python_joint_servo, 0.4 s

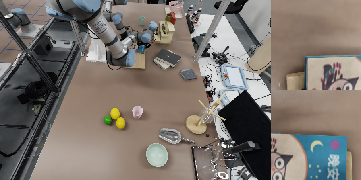R joints 30 -32 64 -76 128 -20, 417 69 42, -26 19 -95, 96 4 -26, 71. L joints -6 -118 -108 -91 -73 -174, 274 99 41, 34 0 -94, 94 -2 34, 56. Camera 388 -1142 997, -1 57 -82, 100 6 3
right.servo_j([0.523, -0.563, 1.120, -1.319, 2.242, -0.350])
right.gripper.move(0.071)
left.servo_j([-0.113, -2.057, -1.893, -1.585, -1.278, -3.044])
left.gripper.move(0.056)

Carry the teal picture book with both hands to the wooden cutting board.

right.servo_j([0.533, -0.551, 1.104, -1.325, 2.263, -0.366])
right.gripper.move(0.070)
left.servo_j([-0.096, -2.050, -1.927, -1.555, -1.255, -3.059])
